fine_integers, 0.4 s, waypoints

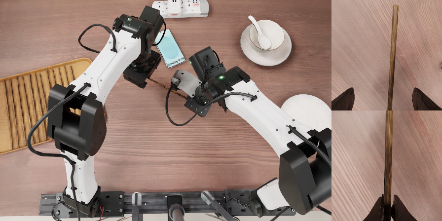R 294 -55 93, 16 28 -95, 86 -51 -1, 5. L 370 87 105, -1 -1 -100, 87 -50 0, 58. Camera 16 18 889, 30 1 -95, -1 -100 -1
29364,-5514,9301,-25581,-14597,-4192,540,36980,8730,10455,27185,15684,-189,5838

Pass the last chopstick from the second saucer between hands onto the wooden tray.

29306,-5373,9312,-25518,-14639,-4198,0,36968,8018,9181,27354,15854,-281,5806
